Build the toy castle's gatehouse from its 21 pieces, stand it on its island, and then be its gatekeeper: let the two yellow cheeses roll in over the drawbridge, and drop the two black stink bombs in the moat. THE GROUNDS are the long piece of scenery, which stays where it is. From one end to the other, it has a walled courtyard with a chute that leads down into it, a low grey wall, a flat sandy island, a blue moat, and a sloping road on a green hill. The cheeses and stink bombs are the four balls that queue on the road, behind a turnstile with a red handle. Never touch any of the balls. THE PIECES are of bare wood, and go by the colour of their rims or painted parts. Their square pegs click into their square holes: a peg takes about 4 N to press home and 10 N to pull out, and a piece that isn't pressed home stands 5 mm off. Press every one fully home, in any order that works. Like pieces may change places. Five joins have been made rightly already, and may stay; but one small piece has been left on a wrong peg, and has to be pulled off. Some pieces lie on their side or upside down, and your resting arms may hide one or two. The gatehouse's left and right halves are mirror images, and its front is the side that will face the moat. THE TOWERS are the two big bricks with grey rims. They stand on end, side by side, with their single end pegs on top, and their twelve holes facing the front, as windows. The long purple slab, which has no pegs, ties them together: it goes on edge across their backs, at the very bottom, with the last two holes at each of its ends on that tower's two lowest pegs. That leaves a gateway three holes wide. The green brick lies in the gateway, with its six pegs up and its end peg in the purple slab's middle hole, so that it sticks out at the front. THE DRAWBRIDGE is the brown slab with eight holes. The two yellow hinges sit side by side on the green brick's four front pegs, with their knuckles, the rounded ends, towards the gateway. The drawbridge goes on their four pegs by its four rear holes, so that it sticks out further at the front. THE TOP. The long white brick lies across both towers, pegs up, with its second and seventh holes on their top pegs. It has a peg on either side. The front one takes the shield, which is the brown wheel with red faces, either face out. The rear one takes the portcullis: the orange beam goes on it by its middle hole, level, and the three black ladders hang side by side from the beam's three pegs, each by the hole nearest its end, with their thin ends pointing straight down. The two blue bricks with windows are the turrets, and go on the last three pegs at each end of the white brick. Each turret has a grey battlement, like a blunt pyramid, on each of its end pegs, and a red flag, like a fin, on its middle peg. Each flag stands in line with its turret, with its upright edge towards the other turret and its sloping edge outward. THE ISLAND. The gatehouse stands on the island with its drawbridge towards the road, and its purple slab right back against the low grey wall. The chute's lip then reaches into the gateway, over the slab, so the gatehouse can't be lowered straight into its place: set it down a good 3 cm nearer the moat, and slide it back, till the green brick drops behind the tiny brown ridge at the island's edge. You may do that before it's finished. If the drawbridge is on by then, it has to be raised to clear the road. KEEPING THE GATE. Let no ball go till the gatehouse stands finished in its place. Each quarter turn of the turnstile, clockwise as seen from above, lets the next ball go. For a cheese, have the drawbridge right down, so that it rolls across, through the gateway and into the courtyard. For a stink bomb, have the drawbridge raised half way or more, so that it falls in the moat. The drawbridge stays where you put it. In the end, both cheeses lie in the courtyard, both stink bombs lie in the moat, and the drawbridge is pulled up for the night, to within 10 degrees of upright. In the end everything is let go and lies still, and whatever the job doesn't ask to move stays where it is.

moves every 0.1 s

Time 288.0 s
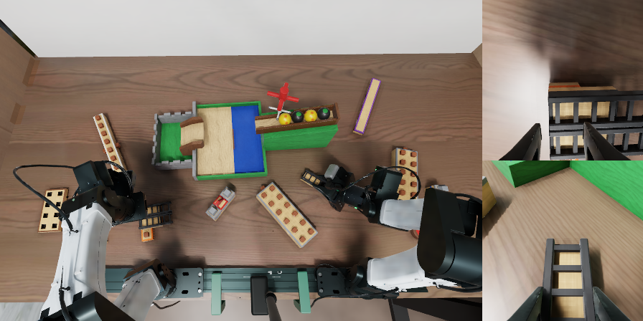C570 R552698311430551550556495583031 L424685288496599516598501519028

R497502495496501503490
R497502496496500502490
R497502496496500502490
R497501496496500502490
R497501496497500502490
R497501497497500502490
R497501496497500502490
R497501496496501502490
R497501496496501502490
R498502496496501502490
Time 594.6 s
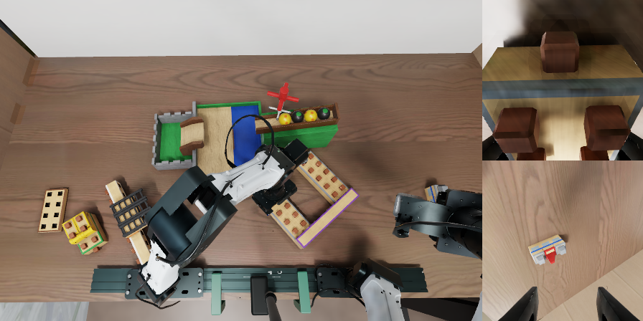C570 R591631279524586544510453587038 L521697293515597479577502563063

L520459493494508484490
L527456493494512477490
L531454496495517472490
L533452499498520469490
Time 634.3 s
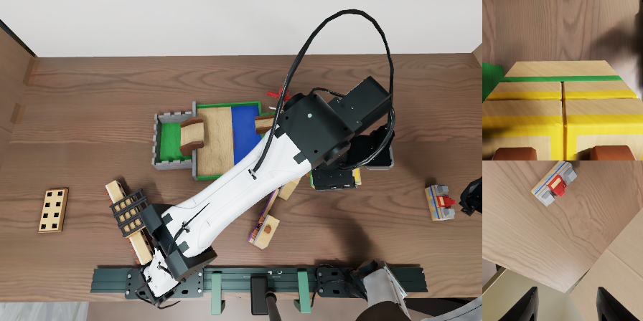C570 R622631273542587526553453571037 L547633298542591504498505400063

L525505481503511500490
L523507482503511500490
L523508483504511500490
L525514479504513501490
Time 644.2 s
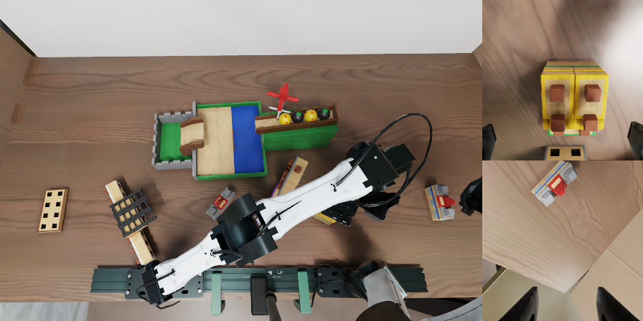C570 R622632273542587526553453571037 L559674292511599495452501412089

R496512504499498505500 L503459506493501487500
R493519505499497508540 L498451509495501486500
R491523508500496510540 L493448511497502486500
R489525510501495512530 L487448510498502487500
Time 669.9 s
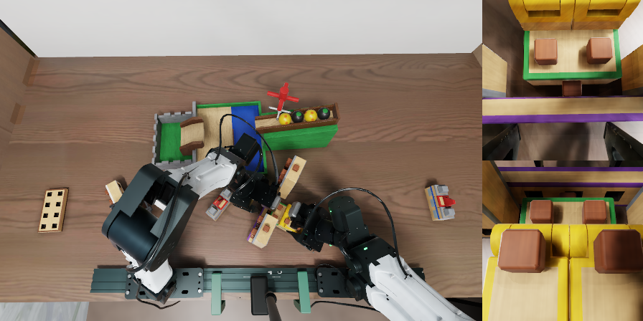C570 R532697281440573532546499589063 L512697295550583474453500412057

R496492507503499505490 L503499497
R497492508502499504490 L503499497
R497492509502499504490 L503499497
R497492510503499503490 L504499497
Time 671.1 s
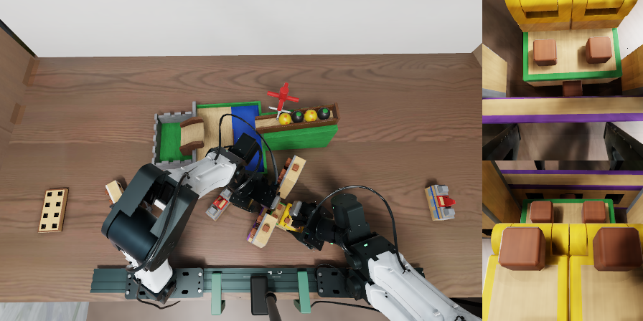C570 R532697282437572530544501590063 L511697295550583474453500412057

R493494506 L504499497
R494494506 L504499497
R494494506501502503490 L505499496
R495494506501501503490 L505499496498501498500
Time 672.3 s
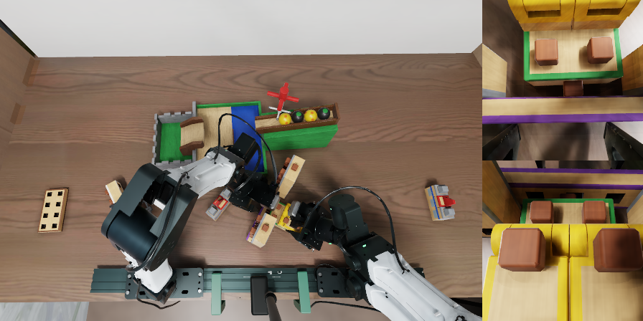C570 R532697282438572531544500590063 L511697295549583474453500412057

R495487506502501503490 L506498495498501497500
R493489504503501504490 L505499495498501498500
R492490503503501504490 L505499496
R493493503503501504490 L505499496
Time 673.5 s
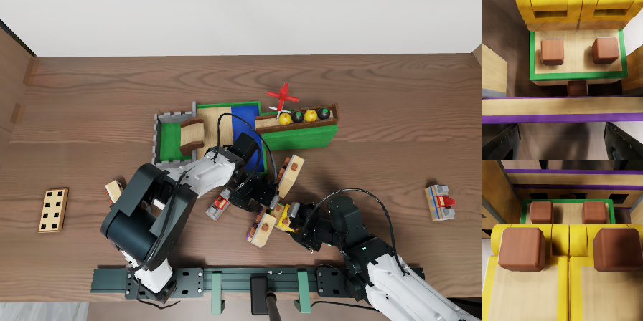C570 R531697281438572532545499589063 L511697295550583474453500412057

R499502496 L506499495
R499502497 L506499495
R499502497 L506499495498501498500
R500502497 L506499495498501498500
R501502496 L505499497499501498500
R502501495499501500490 L503499499500501499500
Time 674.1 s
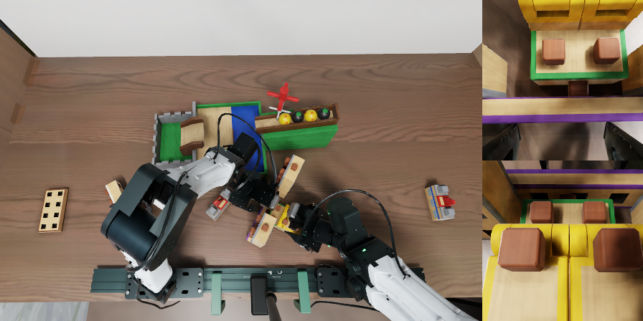C570 R531697281438572532546500589063 L511697295550583474453500412057

R503501494 L502499500
R505500495 L500500501501500501500
R505500499 L499501502
R505501503 L498502503
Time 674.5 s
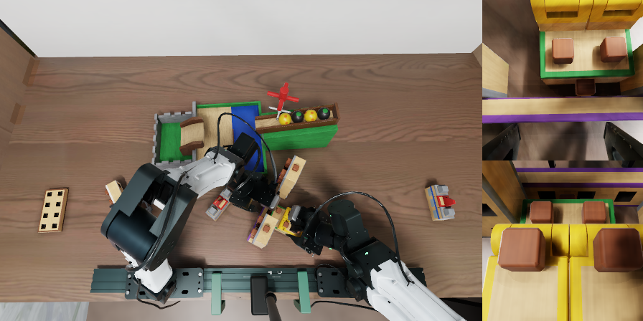C570 R532697279438572531545500589063 L511696295551581473453500412057

R506501505 L498502503
R506500507 L498502503
R505500506 L498502503
R504500506 L498502503
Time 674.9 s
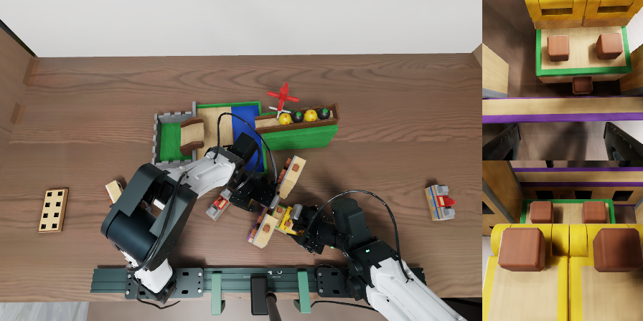C570 R532697280436571530544502590063 L511696295551581473453500412057

R504500506502503498490 L498502503
R504500506501503498490 L498502503
R504500506501503498490 L498502503
R505500507501503498490 L498501503
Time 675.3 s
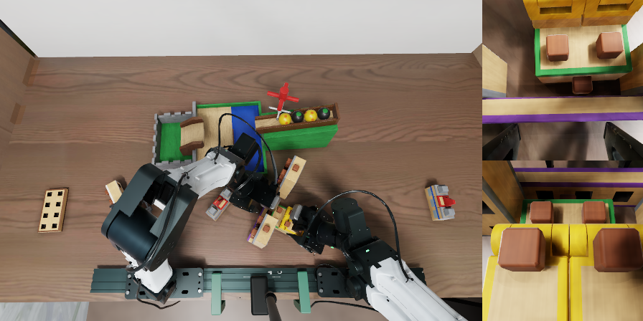C570 R532697280436571530544501590063 L511697294550582473453500412057

R504500506501503498490 L498501503
R504500506501503498490 L499500503
R504500506501503498490 L499500503
R504500506501504498490 L499500503
R504500506501504498490 L499500503
R505500507501504498490 L499500503
R505500506501504498490 L499500503
R505500506501504498490 L499500503
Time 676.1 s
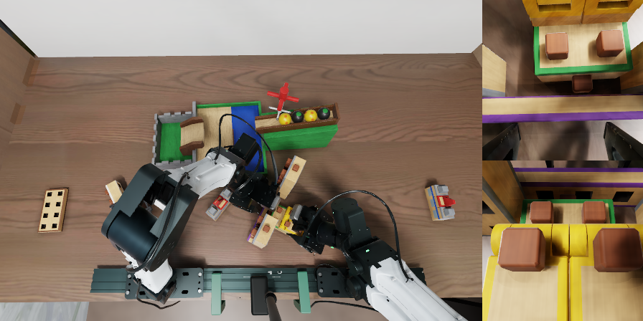C570 R532697280436571530544501590063 L511697294550583473452500412057

R505500507501504498490 L499500502
R505500506501504498490 L499499502
R505500507501503498490 L500499502
R505500506501503498490
R504500506501503498490
R504500506501503498490
R504500506501503498490
R504500506501503498490
R504500506501504498490
R504500506501503499490
R503500504
R501500501500501499490
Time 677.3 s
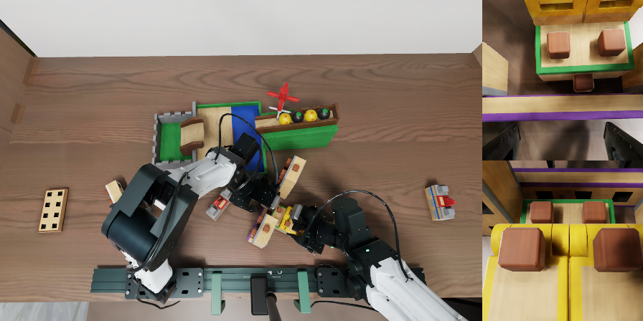C570 R532697280436571530544501590063 L511697295549583474453500412057

R500500499500500500490
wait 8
R502500499
R502498499
R503497501
R503497506501501499490
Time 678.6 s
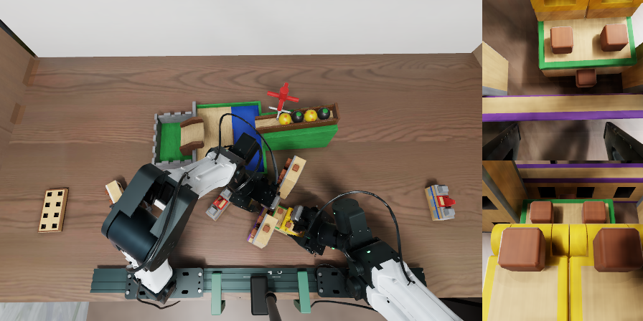C570 R533697279437571530544502590063 L511697295549583474453500412057

R503496510502502499490
R504496511503502499490
R504497511503502499490
R503498510503502498490
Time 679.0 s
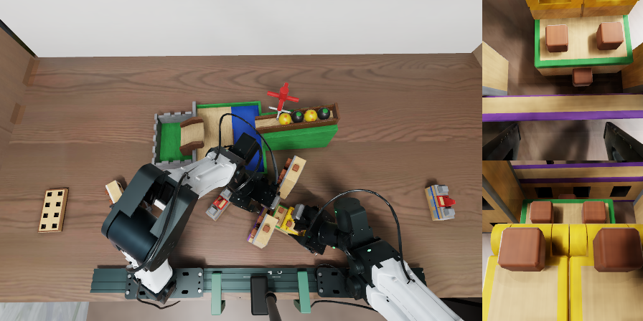C570 R533697279436571530545503589063 L511697295549583474453500412057

R503498509503501498490
R503498509503501498490
R503498509504501498490
R503498509504501498490
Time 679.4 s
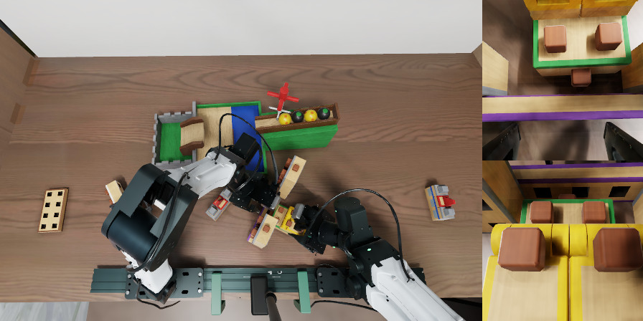C570 R533697280436571530545503589063 L511697295549583474453501412057

R503498508504502498490
R503498508503502498490
R502498508503501498490
R502498508503501498490
R502498508503501498490
R501497505502501499490
R501496502501500500490
R501494501
R501493500500500500490
R500492504501500499490
R499490508
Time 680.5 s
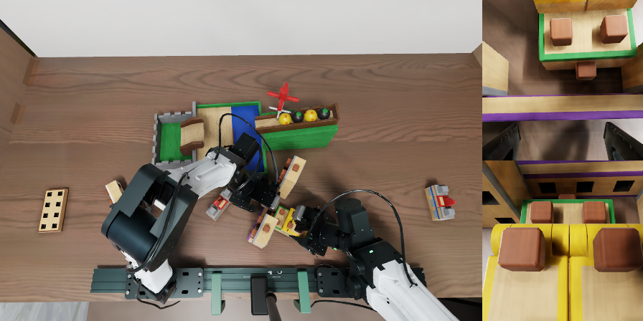C570 R534697278437572528545505589063 L511697295549583474453501412057

R500491511503501498490
R501492514504502497490
R501493514505502497490
R501495514505502497490
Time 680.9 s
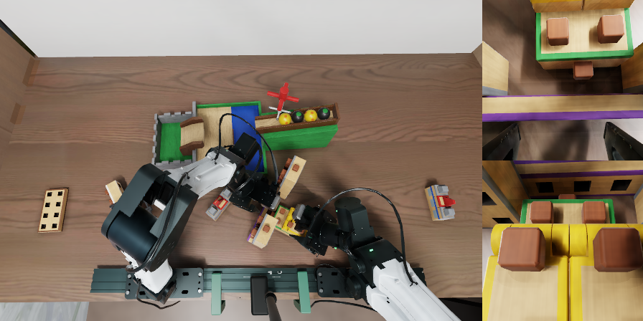C570 R534697279438573528546504589063 L511697295549583474453501412057

R501494513505502498490
R500494512504502498490
R500494511504501499490
R500494511504501499490
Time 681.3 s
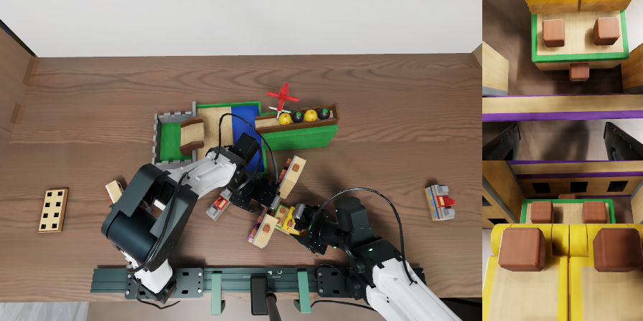C570 R534697279439573529546503589063 L511697295549583474453501412057

R500494510504501499490
R501494510504501499490
R501494510504501499490
R500494510503501499490
R500494510503501499490
R500494510503501499490
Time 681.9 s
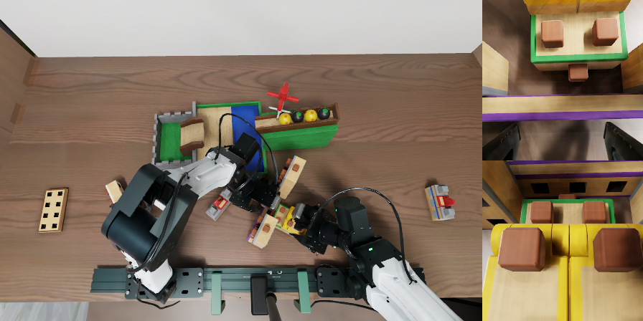C570 R534697279439573529546503589063 L511697295549583474453501412057

R500494509504501499490
R500494509504501499490
R500494510504501499490
R501495510503501499490
R501494510504501499490
R500494509504501499490
R500494509504501499490
R500495509504501499490
R501495509503501499490
R501495509503501499490
R500494509504501499490
R500494509504501499490
R501494509504501499490
R501495509503501499490
R501495509503501499490
R500494509504501499490
R500494509504501499490
R500494509504501499490
R501495509503501499490
R501495509503501499490
R500492513504501499490
R500489517504501499490
R500489517504501499490
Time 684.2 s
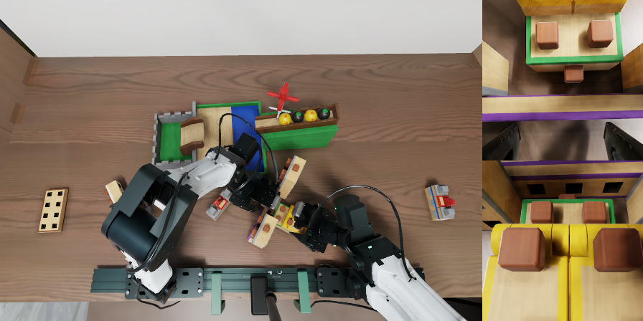C570 R534696281440574529547503588063 L511697295549583474453501412057

R499490514504501500490
R499492509504500500490
R499495505504500501490
R499496503504500501490
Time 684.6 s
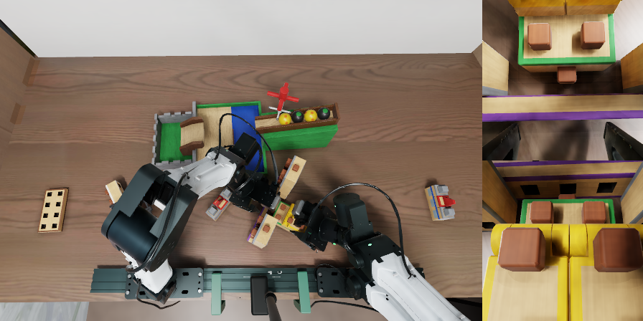C570 R535696281441575530547502588063 L511697295549583474453501412057

R499497501503500501490
R498499500
R499501498
R498501498
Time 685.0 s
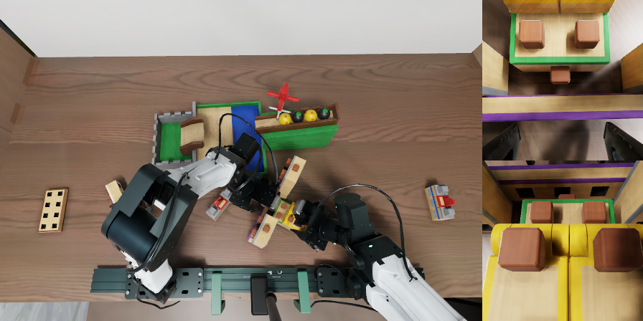C570 R535696282441574532548500588063 L511697295549583474453501412057

R498500498
R498500498
R498500498
R498500498
R498500498
R498500498
R498500498
R497499499
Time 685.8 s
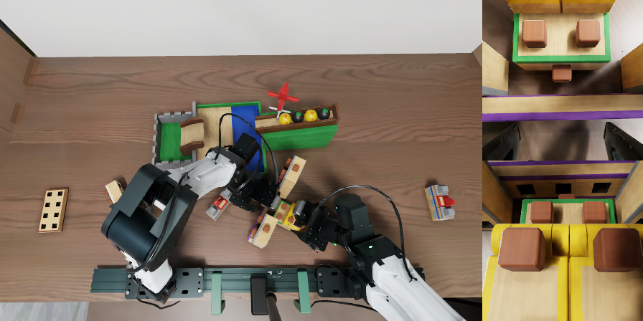C570 R535696282441574532548500588063 L511697295549583474453501412057

R497498500
R497498499
R498499499
R498499499
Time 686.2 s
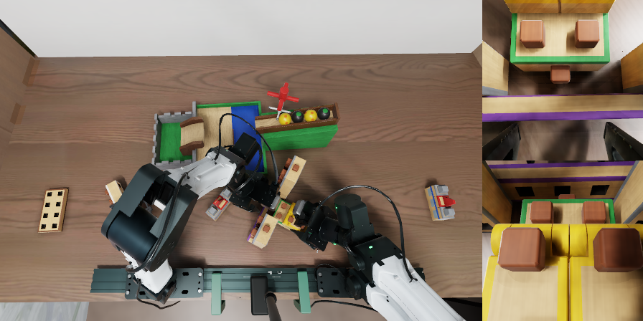C570 R535696282441574532548500588063 L511697295549583474453501412057

R498499498
R498499499
R498499499
R498499498
R498499498
R498499499
R498500498
R498500498
R498500498
R498500498
R498500498
R498500498
R498499499
R498499499
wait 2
R497501500
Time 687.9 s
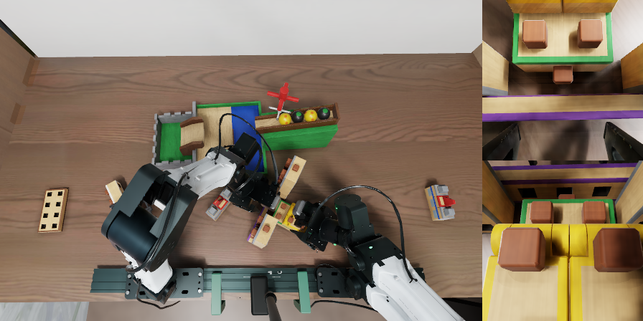C570 R535696282440573532548500588063 L511697295549583474453501412057

R496502500501499500490
R497503500
R498504500
R500503501
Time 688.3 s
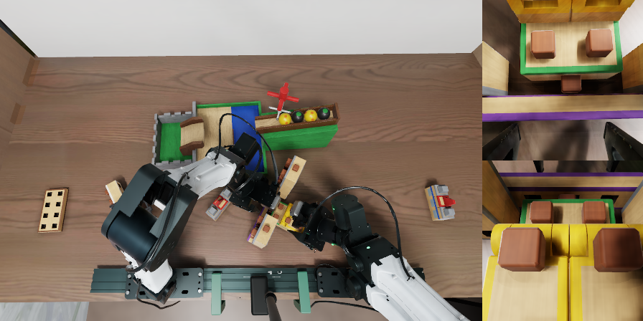C570 R533696282439572531546500589063 L511697295549583474453501412057

R502503501
R503502502
R503502502
R503502502
R503502502
R503502502
R502502502
R502501502
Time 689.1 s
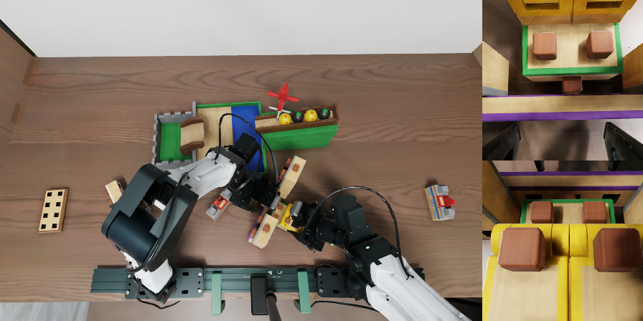C570 R533696282439573531546501589063 L511697295549583474453501412057

R502501502
R503501502
R502501502
R502501502
R502501501
R502501502
R502501502
R502501502
R502501502
R502501502
R502501501
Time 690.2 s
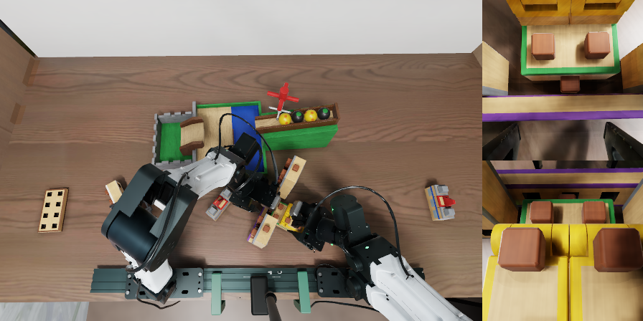C570 R533697282440573532547500588063 L511697295549583474453501412057

hold
hold
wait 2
R500500501
R500500502
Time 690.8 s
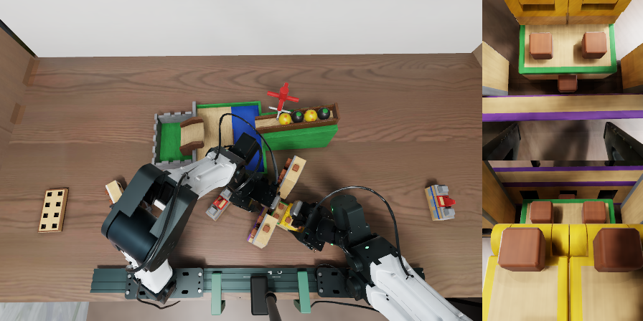C570 R533697282440573532547500588063 L511697295549583474453501412057

R500500502
hold
hold
hold
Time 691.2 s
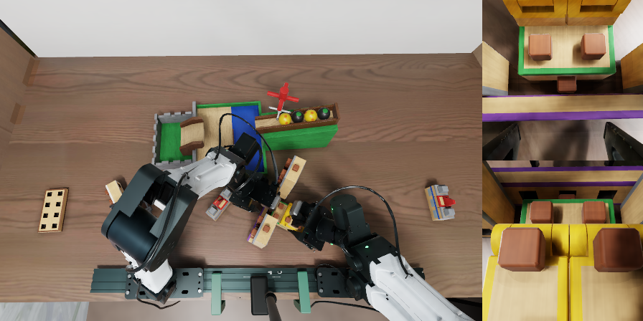C570 R533697282440573532547500588063 L511697295549583474453501412057

hold
R499499501
R499498501
R498498502
R497498502
R496498503
R496497503
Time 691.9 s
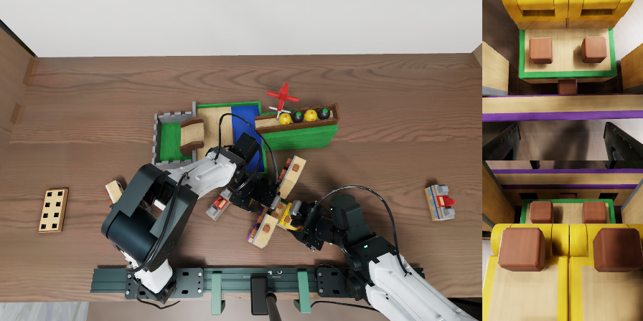C570 R533697282440573532547500588063 L511697295549583474453501412057

R497497503
R497497503
R497497503
R497496504
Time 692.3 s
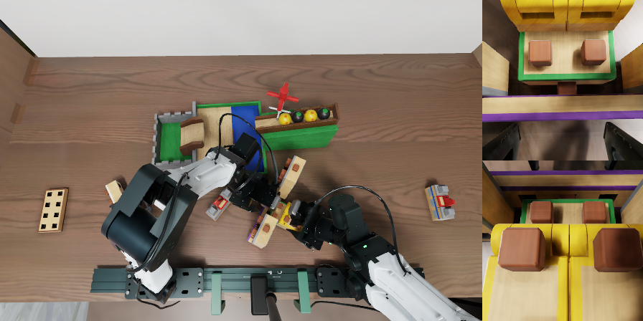C570 R532697283440573532547500588063 L511697295549583474453501412057

R497496503
R497496503
R497496503
R498496503
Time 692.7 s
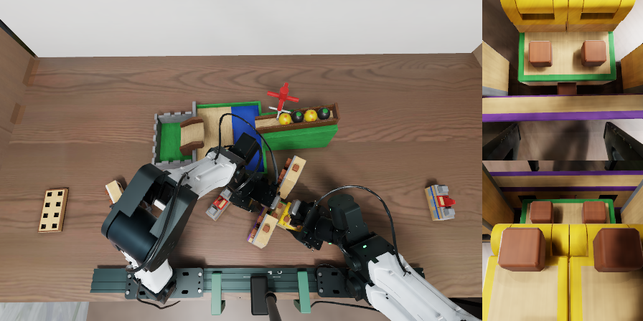C570 R532697283440573532547500588063 L511697295549583474453501412057

R498496503
R498496503
R498496503
R498496503
R498496503
R498497503
R499498502
R499498502
